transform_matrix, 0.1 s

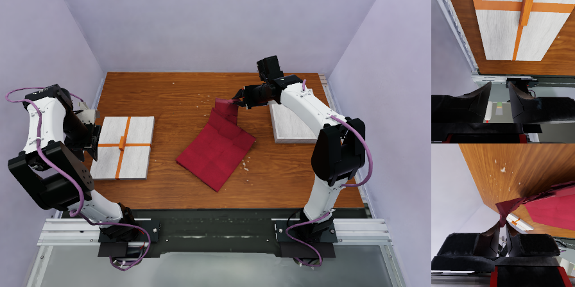R 446 -69 181, 46 40 -79, -82 -15 -55, 12. L 220 440 147, -2 -1 -100, 2 -100 1, 41. Camera -118 20 844, 49 -1 -87, 0 -100 2
right matrix: 0.337 -0.821 0.461 0.446 -0.906 -0.150 0.396 -0.069 -0.256 -0.551 -0.794 0.181; gripper: 0.012
left matrix: 1.000 0.024 -0.020 0.220 0.024 -1.000 -0.007 0.440 -0.020 0.006 -1.000 0.147; gripper: 0.041

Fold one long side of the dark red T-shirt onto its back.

right matrix: 0.518 -0.653 0.552 0.425 -0.823 -0.205 0.531 -0.045 -0.234 -0.729 -0.644 0.254; gripper: 0.000
left matrix: 1.000 0.024 -0.020 0.220 0.024 -1.000 -0.007 0.440 -0.021 0.006 -1.000 0.147; gripper: 0.040
